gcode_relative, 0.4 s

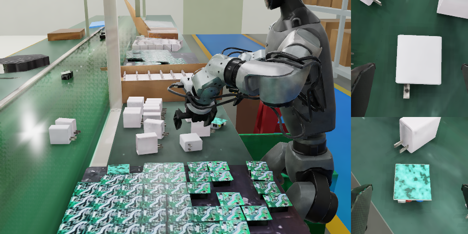R 161 -102 76, 41 74 -54, 88 -48 0, 69. L 242 101 69, 21 -58 -79, -93 -37 2, 69. Camera 181 985 404, 11 -94 -33, -99 -12 0

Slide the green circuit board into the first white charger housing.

T1 G91 G1 X3.9 Y7.5 Z-26.4 A0.0 B0.3 C-0.6 S60.2
T2 G91 G1 X0.4 Y-2.9 Z-24.4 A-0.5 B-0.1 C-0.2 S64.3
